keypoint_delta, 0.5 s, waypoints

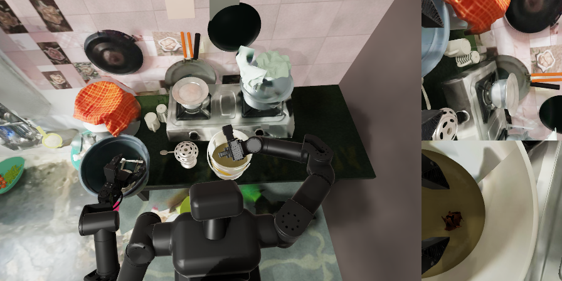R 79 1182 567, -13 92 37, 95 0 32, 70. L -367 992 458, 24 32 92, 96 6 -27, 107. Camera 1289, -2 88 48, 100 2 0

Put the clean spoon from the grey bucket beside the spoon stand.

R500434496496499501504499504 L470509528491534473553521490
